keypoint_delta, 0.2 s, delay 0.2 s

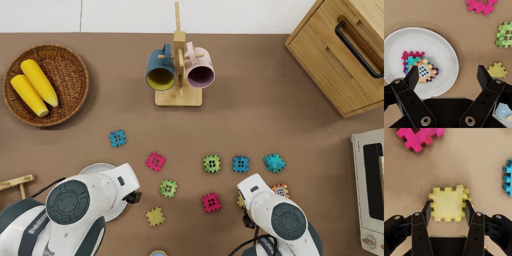R 187 893 -103, -2 100 0, 25 0 97, 54. L -208 795 -57, -2 100 -1, 95 2 -30, 87. Camera 911, 1 99 15, 100 -1 0

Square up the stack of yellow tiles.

R501496509522500510476500490 L500500500505501499496500502
